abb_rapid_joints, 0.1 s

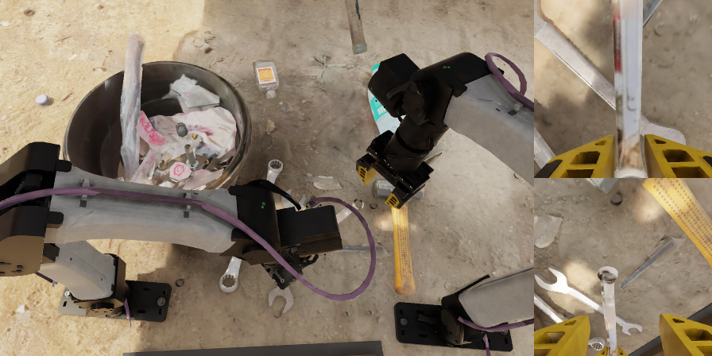R joints 31 87 74 -80 -11 76, 197 -157 151, -13 13 -98, -72 -70 0, 45. L joints -79 92 62 -48 -7 -30, 81 -3 81, 16 -19 -97, -74 -67 1, 18. Camera -113 12 734, 48 4 -88, 8 -100 -1
T_ROB_R: MoveAbsJ [30.6,87.0,74.4,-80.1,-10.5,76.1], vmax, fine, tool0;
T_ROB_R: g_MoveTo 45.3;
T_ROB_L: MoveAbsJ [-79.1,91.7,62.2,-47.7,-6.9,-30.4], vmax, fine, tool0;
T_ROB_L: g_MoveTo 18.4;

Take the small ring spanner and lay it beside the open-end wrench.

T_ROB_R: MoveAbsJ [32.5,87.4,74.6,-79.4,-10.6,79.2], vmax, fine, tool0;
T_ROB_R: g_MoveTo 43.9;
T_ROB_L: MoveAbsJ [-79.6,94.5,64.1,-45.1,-10.1,-31.6], vmax, fine, tool0;
T_ROB_L: g_MoveTo 0.0;
